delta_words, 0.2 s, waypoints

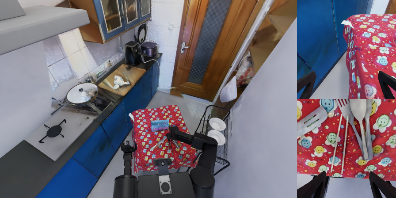R 219 1146 561, 3 100 -9, 98 -1 19, 69. L -199 1156 541, -8 39 92, 100 0 9, 99. Camera 1253, -1 71 70, 100 1 0

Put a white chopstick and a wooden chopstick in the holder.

R left 10 down 23 away 16 tipnear 4 cw 2 tipright 1 close 11 L up 2 away 1
